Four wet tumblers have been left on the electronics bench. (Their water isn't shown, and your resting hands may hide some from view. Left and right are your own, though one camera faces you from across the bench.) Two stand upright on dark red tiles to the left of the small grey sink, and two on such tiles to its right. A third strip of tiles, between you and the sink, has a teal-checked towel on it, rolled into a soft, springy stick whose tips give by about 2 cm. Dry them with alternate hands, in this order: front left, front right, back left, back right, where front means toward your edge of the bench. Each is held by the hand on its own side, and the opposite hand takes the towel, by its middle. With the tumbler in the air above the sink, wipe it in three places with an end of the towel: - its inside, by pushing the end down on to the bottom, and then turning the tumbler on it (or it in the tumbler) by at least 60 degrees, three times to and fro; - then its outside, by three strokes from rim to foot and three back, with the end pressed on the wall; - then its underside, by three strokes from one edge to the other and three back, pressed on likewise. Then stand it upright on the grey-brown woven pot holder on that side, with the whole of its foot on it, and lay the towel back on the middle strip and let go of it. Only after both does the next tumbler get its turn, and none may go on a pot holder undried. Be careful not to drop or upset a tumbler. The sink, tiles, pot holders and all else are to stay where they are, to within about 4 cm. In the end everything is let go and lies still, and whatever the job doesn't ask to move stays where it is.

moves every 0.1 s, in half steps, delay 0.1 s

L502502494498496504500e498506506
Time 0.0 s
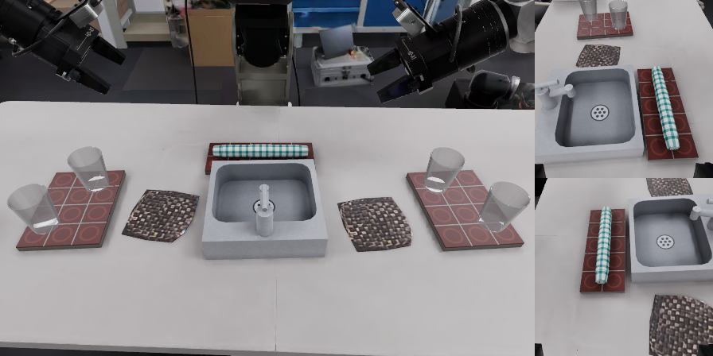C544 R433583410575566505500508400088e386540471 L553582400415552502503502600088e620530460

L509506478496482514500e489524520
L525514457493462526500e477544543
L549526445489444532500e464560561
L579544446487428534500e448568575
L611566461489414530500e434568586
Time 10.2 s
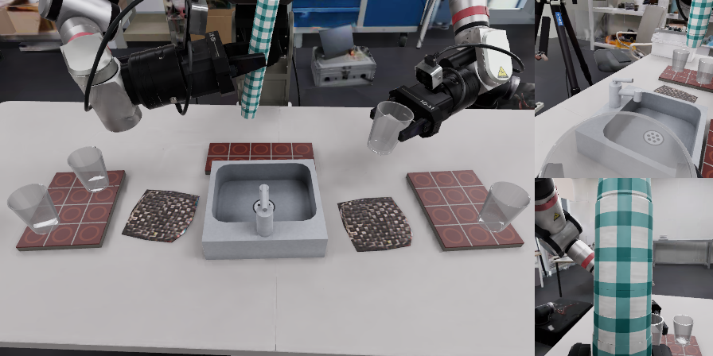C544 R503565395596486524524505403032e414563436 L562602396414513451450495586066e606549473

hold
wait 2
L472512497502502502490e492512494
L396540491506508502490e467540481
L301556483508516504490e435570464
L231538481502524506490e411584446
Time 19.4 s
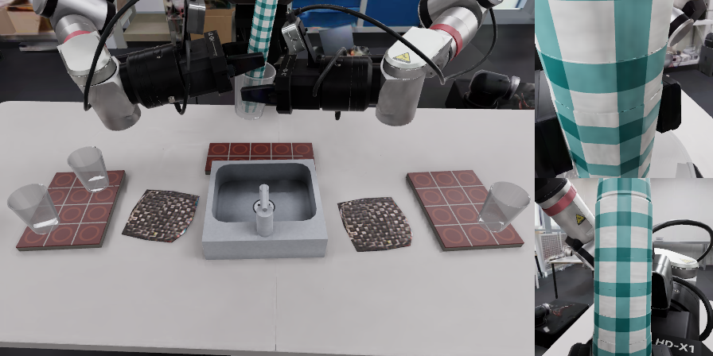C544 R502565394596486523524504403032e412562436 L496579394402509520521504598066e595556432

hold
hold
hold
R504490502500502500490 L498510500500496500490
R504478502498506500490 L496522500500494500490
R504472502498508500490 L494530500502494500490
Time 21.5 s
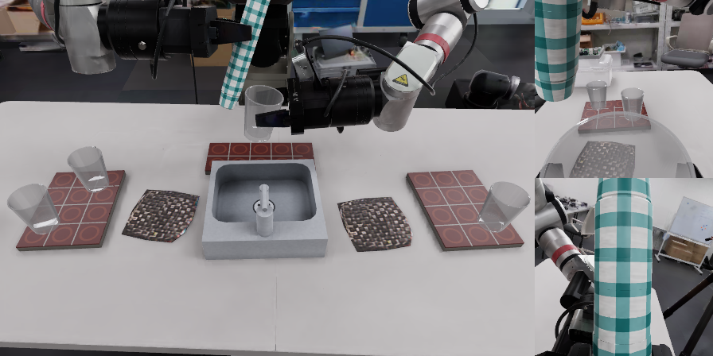C544 R499555389600503497498469405032e401556445 L500592394400509499499502600066e595560445

R480516487474516511490 L520498501500490498490
R480516487474516511490 L520498501500490498490
R480516487474514511490 L518498504500490500490
R480516487476514511490 L516498504500490500490
R482518486476514511490 L516498504500490500490
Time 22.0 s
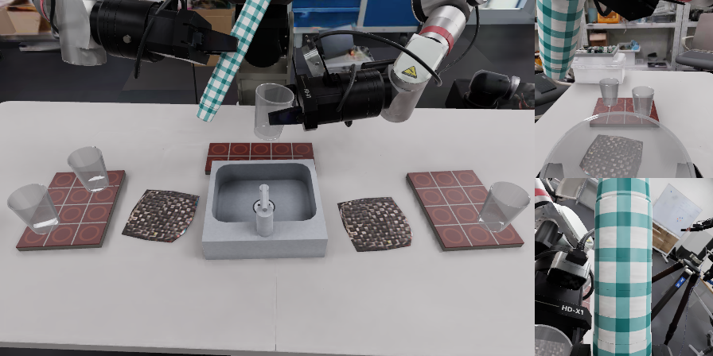C544 R494560386598510482490447416032e398556452 L505591394401509490490501600066e598559451

R482518486476516511490 L518496502500492500490
R482518488476516511490 L516496502500492500490
R484518490476514509490 L516496502500490498490
R484518488476514509490 L514498502500490498490
R484518488476514511490 L514498502500492500490
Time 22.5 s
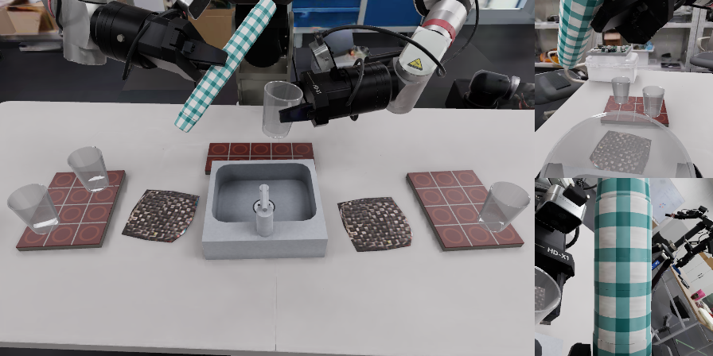C544 R490565383593514467486429431032e399557460 L509590394402509482482501598066e600557457

R484520488476514511490 L514496502500492500490
R486520488476516509490 L512496502500492500490
R486520488476516509490 L510496502500490500490
R484522490474516511490 L510498502502490498490
R484522490474516511490 L510496502502490500490
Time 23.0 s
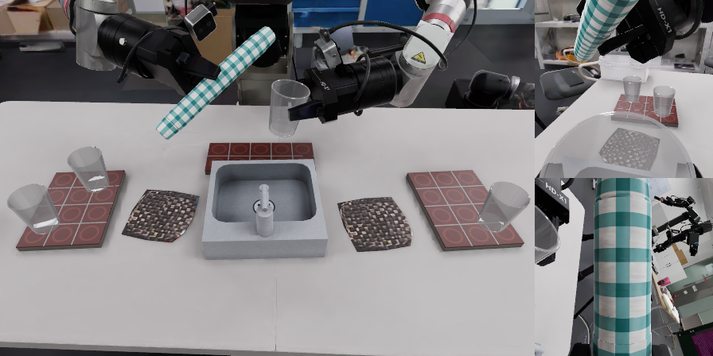C544 R486571380587513452487413452032e404560468 L512589394404509474474501597066e601556462

R486524490476516511490 L510496502500490500490
R486524488474518511490 L506498500500490500490
R486524490472518511490 L504496500500490500490
R488526492472518511490 L504496500500490498490
R488526492472518511490 L502498500500490498490
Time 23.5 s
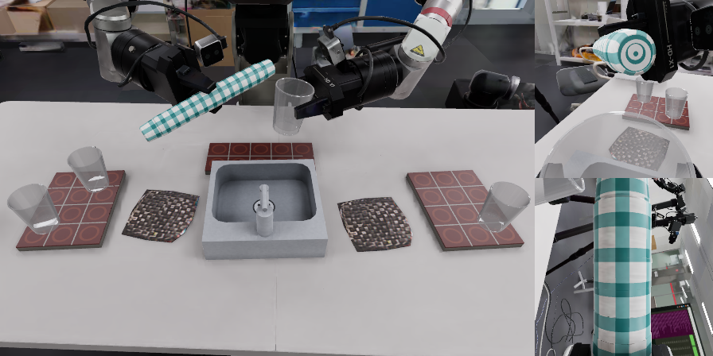C544 R483577378578508437492403478032e415565478 L514588394407510465465500594066e602555467

R490524494472520511490 L500498500500488500490
R492522496470520511490 L498498498500488500490
R504514504484512506490 L488498496500494500490
R512506508e498496508 L480498495
R510512506496500506490e482496498 L486486496
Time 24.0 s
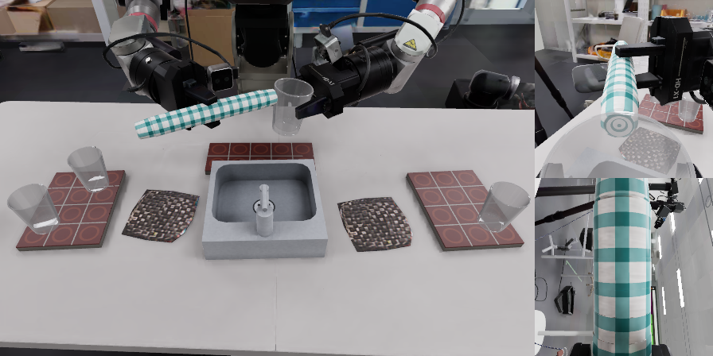C544 R483582377568500427499400499032e431568486 L513588393410510458458500591066e601555471

R504524502494498514490 L496474500
R500526498494500514490 L500472502
R500526500490500518490 L500472502
R498528500489500522490 L500472502
R498520498492500518490e482498492 L500478502
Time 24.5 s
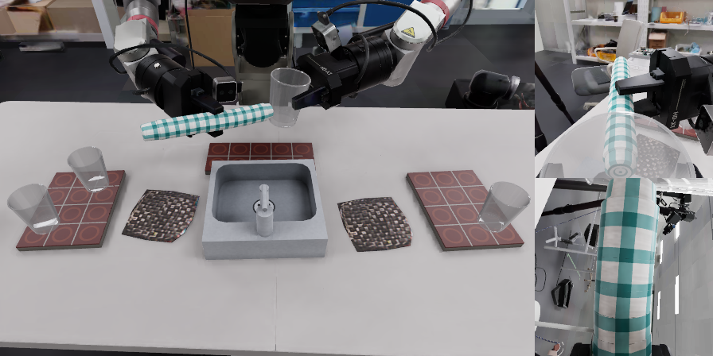C544 R484589378568504427513401506032e430568485 L511582393410510458458500591066e603554469

R500496498502500498490e474496493 L500502502
R502476500509500480490 L500520500
R502468500509500476490 L500528500
R502468502509500476490 L498528500
R502470502511498476490 L498528500
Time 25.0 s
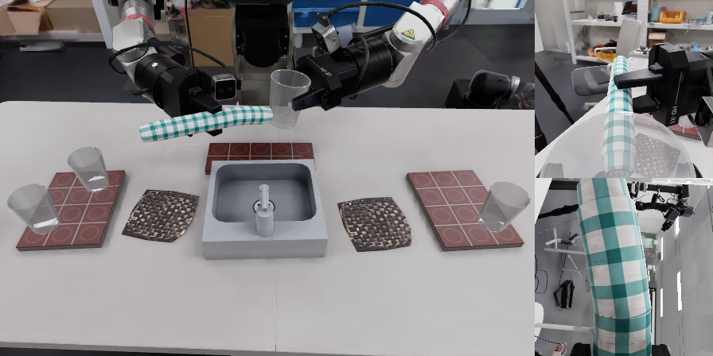C544 R484585378568501426502400501032e427568485 L511585393410510458458500591066e602554469

R502472502511498476490e484496498 L498528500
R502494502500500498490 L500504500
R502516500490500518490 L500482500
R500526500489500524490 L500472502
R498526498489500524490 L500472504
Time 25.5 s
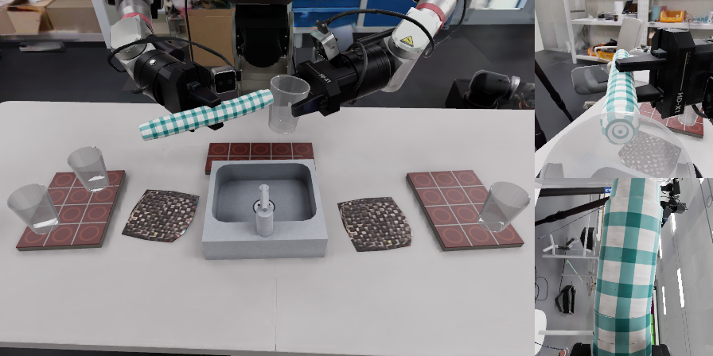C544 R484585378568501427502400501032e425567484 L511586393410510458458500591066e601555470

R500526498489500524490 L500470502
R500526498489500522490 L500472502
R500502498498500500490 L500496502
R500478498508500482490e486496496 L500518502
R500470498509500478490e480496497 L500528500
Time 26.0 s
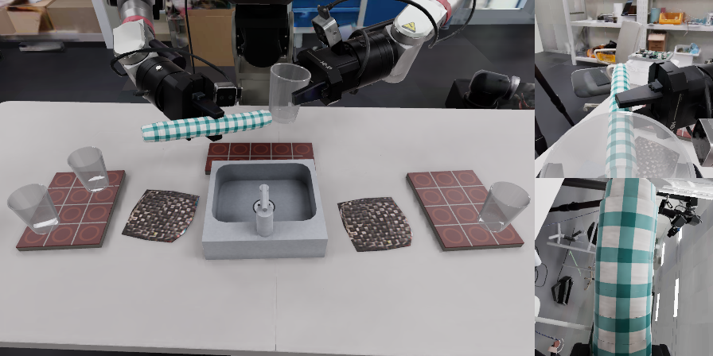C544 R484589378568505427513401506032e426568484 L511581393410510458458500591066e603553469

R504468502511498476490 L500528500
R504466502511500474490 L498528498
R504468500509500476490 L498528498
R502496500500500498490 L498504500
R500518500490500518490 L500482502
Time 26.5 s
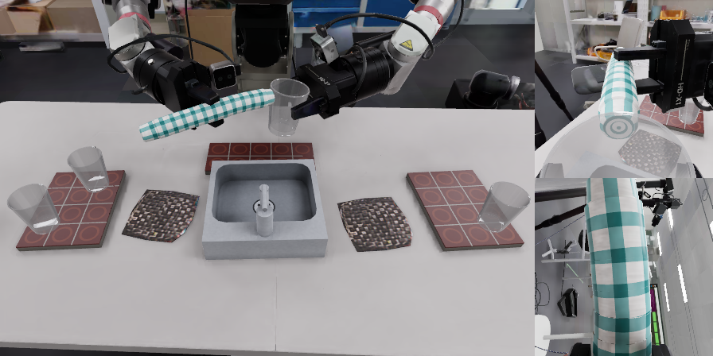C544 R484583378568498427494400497032e424567484 L511588392410510458458500591066e600556470

R498526500491500522490 L500472504
R498526500491500522490 L502472504
R498528498489500524490 L502470502
R500526498489500524490 L500472502
R500500498498500502490 L498496502
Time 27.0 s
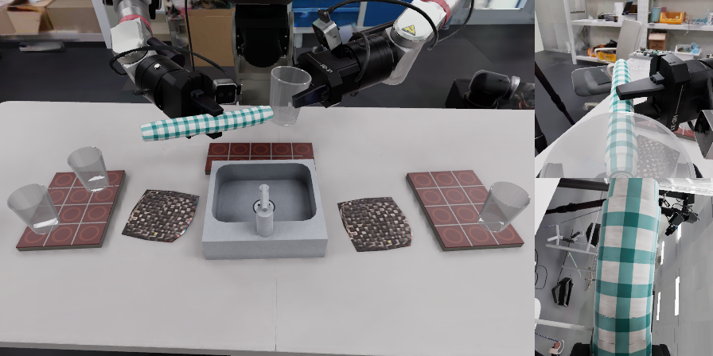C544 R484589378568505427515401507032e424567484 L512581393410510458458500591066e603554469

R502478500508500482490 L498518500
R502470500509500476490 L500528500
R500468500509500476490 L498528500
R500468500511500476490 L498530500
R502470502511500476490 L498528500
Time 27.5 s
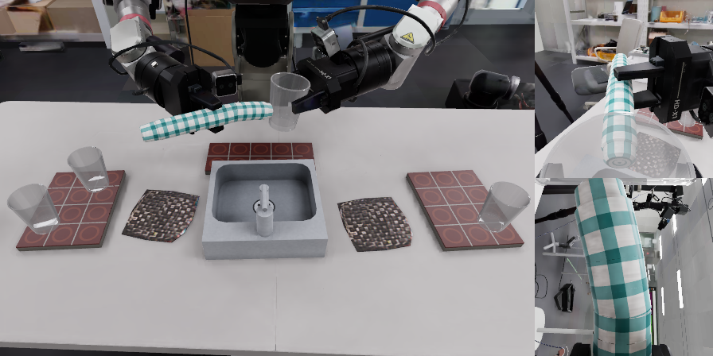C544 R484584378568500427500400500032e424567484 L511586393410510458458500591066e601555470

R496494500513498480490 L504504502496500508490
R492516496515496480490 L508482506492500516490
R488522492514496484490 L512480506494498516490
R488520490514498484490e490502484 L510480506494498516490
R488522492516498484490 L510476506492500516490
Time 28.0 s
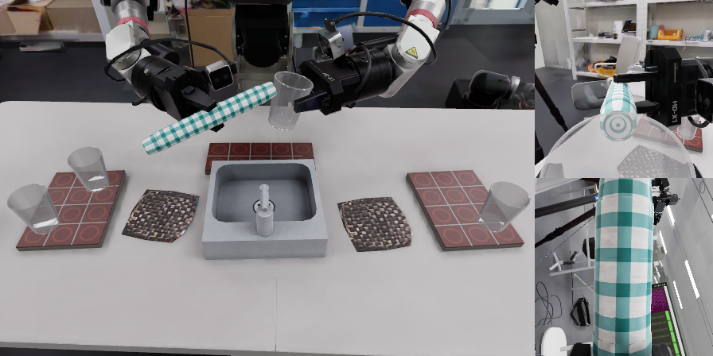C544 R483585377569497428481403487032e423567482 L513584394409499458458500591066e596559474

R492524494516496486490 L510476504492500516490
R492524494516496484490 L512476504492500516490
R492524494518496482490 L510476506492498518490
R492522494516496484490 L508478504492498516490
R492522496516496482490 L506476502492500518490
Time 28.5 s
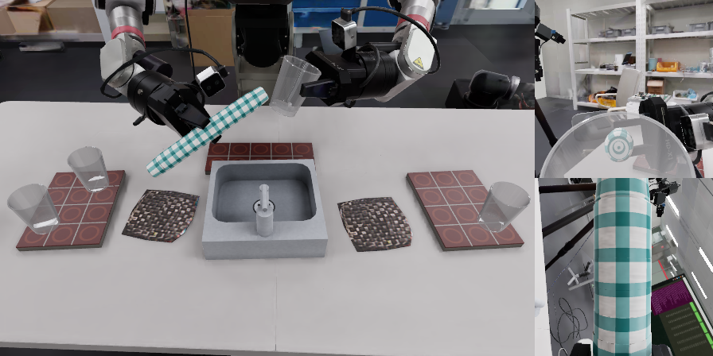C544 R481592376571497430467410471032e421568478 L515577395411481459458500591066e591561476

R494524496519496477490 L506474502491500520490
R494516496514498486490 L504482500492500514490
R500482498514496484490 L500452498492500516490
R506454502519494477490 L496414496489500522490
R514448508521494475490 L486408494487500526490
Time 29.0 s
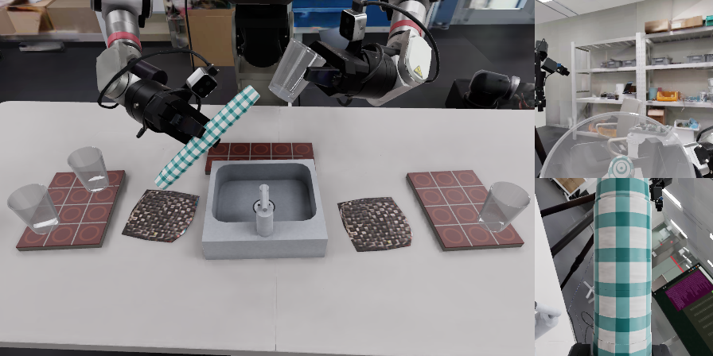C544 R480592376573495432452425454032e419568475 L515565395416461461458500591066e586564476

R522456513523494475490 L480424491489500526490
R514476510514498486490 L486456494492500514490
R504492504 L494486500
hold
hold
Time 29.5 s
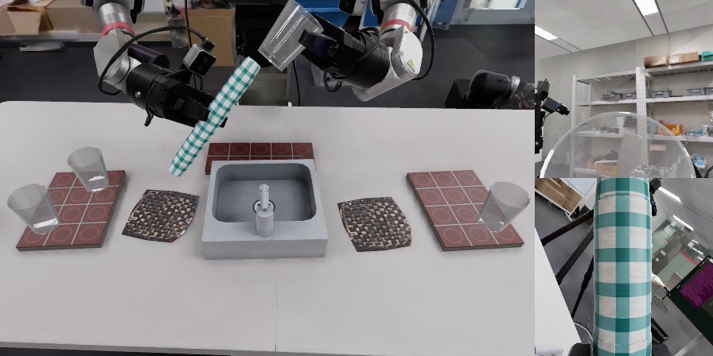C544 R483586378574493433446435446032e415566476 L513555393422450464458500591066e582566475

hold
R502496502 L492504498
R506494504 L488508494
R510492504 L486510492
R510492504 L486512494
R510500506498500506490 L484500494
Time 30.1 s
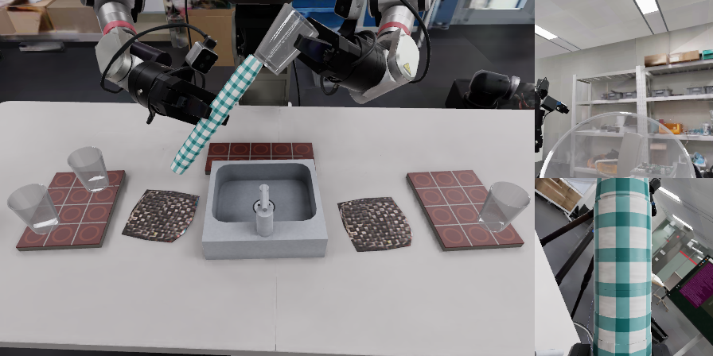C544 R484585378574493433446435447032e415566476 L511556392421450463458500591066e581567474

R512508508494498514490 L482488492
R514512508489498524490 L480480493
R514512508485498530490 L480478493
R510504506490498518490 L488486496
R498492500504500490490 L502502504
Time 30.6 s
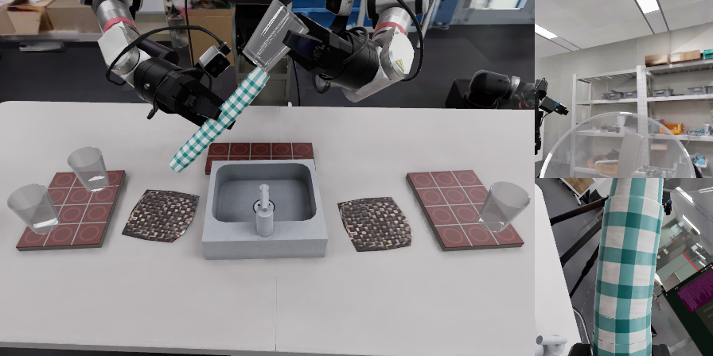C544 R487588380574501433458423452032e414565477 L507554390421450463457500590066e580568472

R492486494511500474490 L514514508e514494500
R490490494509500478490 L514516506e514494500
R490488494509500478490 L512520508
R488482492513500472490 L514522508
R490486492509500478490 L512520504
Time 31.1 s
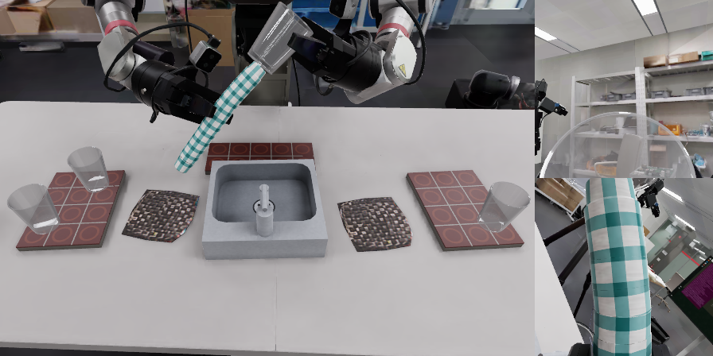C544 R485585379574492433443440444032e416566477 L510557392422450464458501591066e581567472

R502500498496500504490 L500500498
R510508502487500524490 L488486494
R510506504489500522490 L488484496
R510506506489500522490 L486484496
R512510506487500528490 L482482492
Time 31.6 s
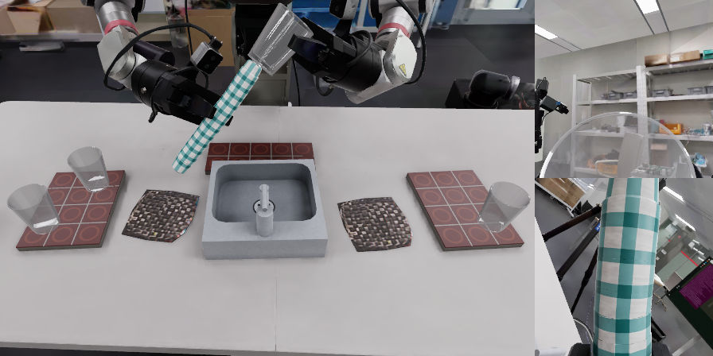C544 R486586379574496433450431448032e416566477 L509555391421450463457500590066e581567472

R510508506491498522490 L484484494
R500496502502498494490 L500500502
R492486496509500474490 L512514508
R490488492509500478490 L514516506
R490488494509500478490 L514518506
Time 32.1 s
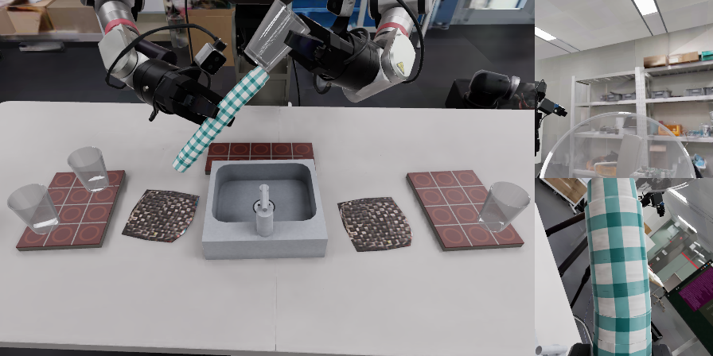C544 R486586379574497433450430448032e415566477 L508555391422450464458501591066e581568472

R490484492513500472490 L516522508
R492486492509500478490 L514520506
R500498498496500506490 L500500498
R508508502487500526490 L488484494
R510506504489500522490 L486484496
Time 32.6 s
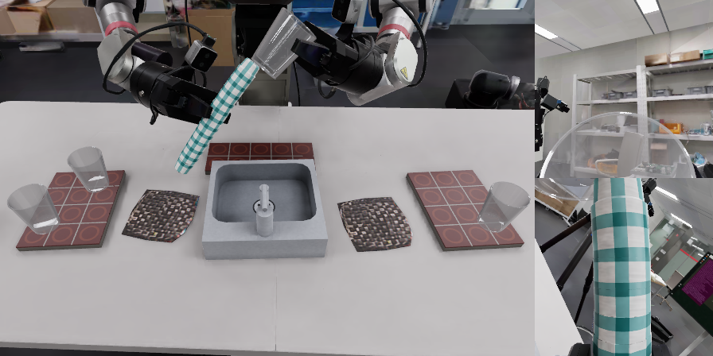C544 R485585378574493433445437446032e416566477 L510557392422450463457500590066e581567473

R512508506489498520490 L484484494
R512512508487498528490 L482482492
R510508506491500522490 L486484496
R500494500502500494490e508504504 L500500502
R492486496511498474490 L512514508
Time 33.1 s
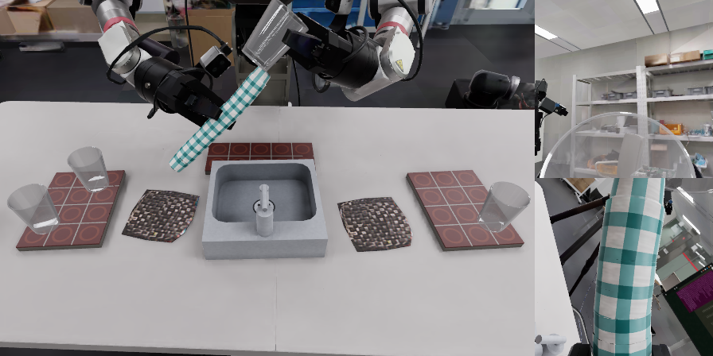C544 R487587380575500434456425451032e415565477 L507553391421450464458501591066e581568472

R488490494509500478490 L514516506
R490488494509500478490 L514518506
R490484494513500472490 L516522508
R490486494509502480490 L514520506
R490478492502500492490 L512482504
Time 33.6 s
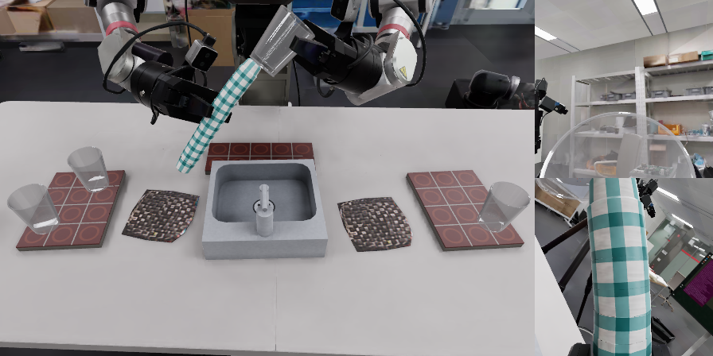C544 R484584378573491433441442444032e416566477 L510558393422450464458500591066e582567473

R488466492 L512448506
R484458492 L514430508
R484456492 L516428508
R490474494 L510456506
R496492498 L502488504
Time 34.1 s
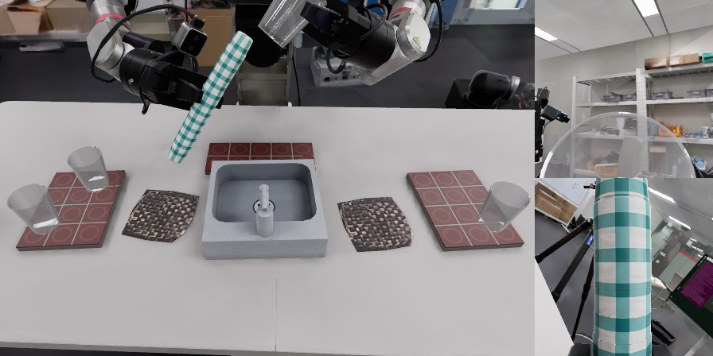C544 R482576377574490433441443443032e412564476 L513544394421450464458500591066e587564476

hold
Le508496496
Le508496496
hold
hold
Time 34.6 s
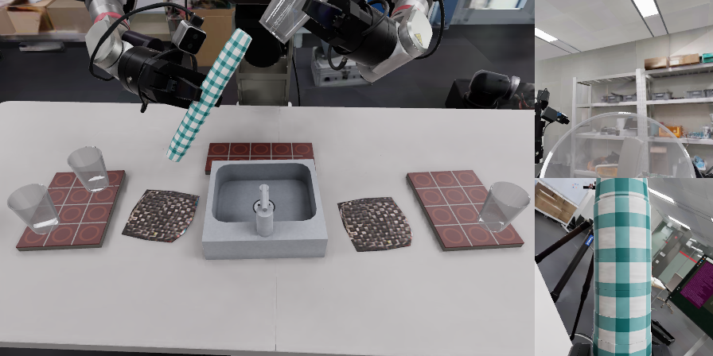C544 R482576377574490433441442443032e412564476 L514544394421450463458500591066e588563476

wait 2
R502504500502502500490e502500502
R508518506504506504490e500498508
R518536516510510508490e500496512
R531558531518510514490e498494518
R539576549523508519490e497492522
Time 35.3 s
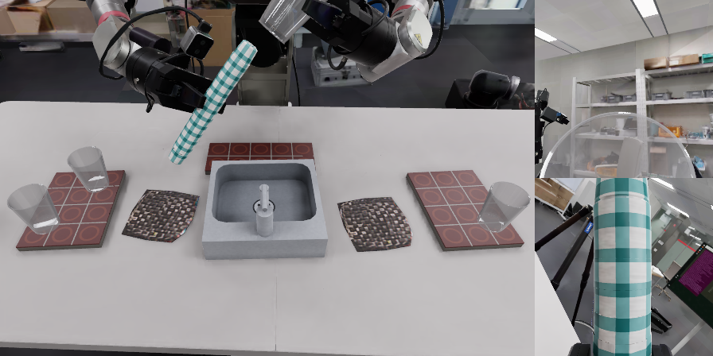C544 R483581378570497428440442444032e411563478 L513544394421450464458500591066e588563476

R546594571529504525490e497490524
R551604595537498529490e497488526
R553604619539492531490e495486526
R552598637539484533490e497486528
R548584647539476529490e499486526
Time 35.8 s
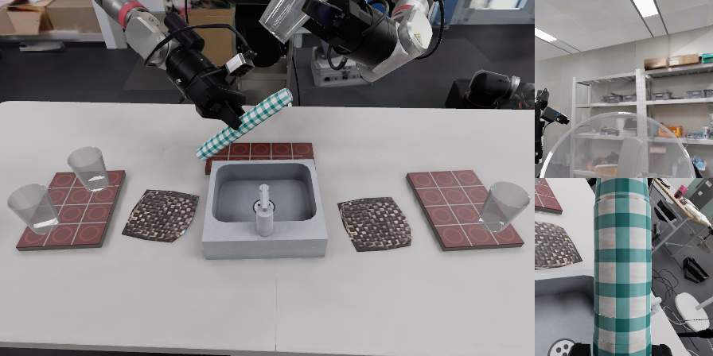C544 R494607401565536433456446428032e410560484 L513544394421450464458500591066e588563476

R542562639535474521490e499488522
R531542615526478515490e498490516
R520522573514486510490e498494508
R509506530506494504490e500498504
R504500506
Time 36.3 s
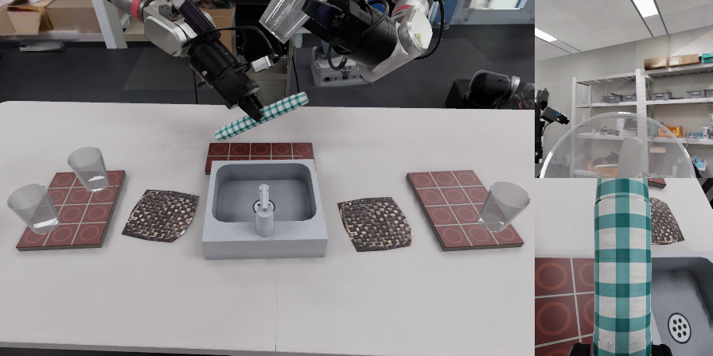C544 R502619428567560456478459411032e410558488 L513544394421450464458500591066e588563476

hold
hold
hold
L505530478508494492490e498500500
L530614425525474471490e496504498
L577710376545452449490e492506498
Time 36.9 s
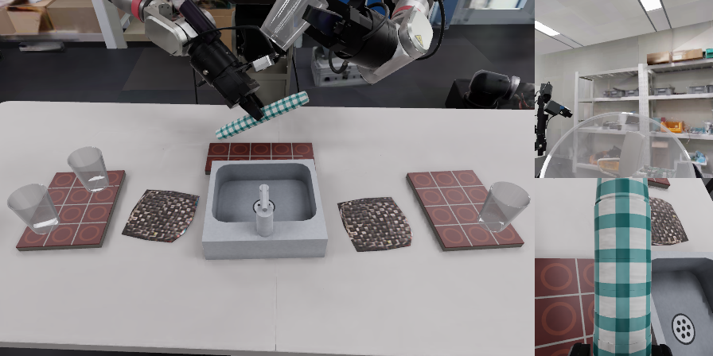C544 R502619428567560456478460411032e410558489 L515550390421457458454498589066e588563475

L635770368556438436490e488508496
L681776397558432436490e488508496
L685730445551440449490e490506496
L628640481531462469490e492504498
L552552495512484488490e496502498
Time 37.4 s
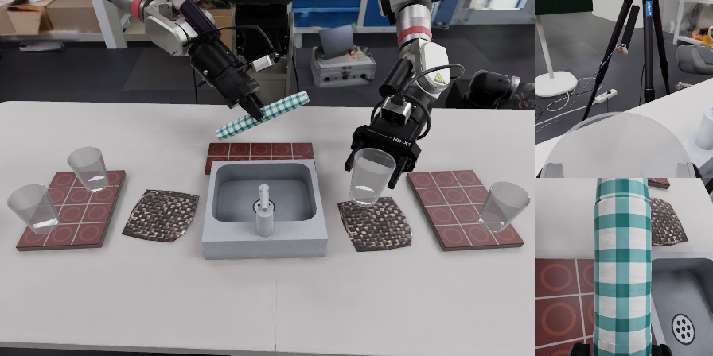C544 R502619428567560456478460411032e410558489 L551611366449522417415499552066e586564475

L508508498
hold
hold
hold
R498512502510496512490 L500508500
R498524502521494521490 L500518500
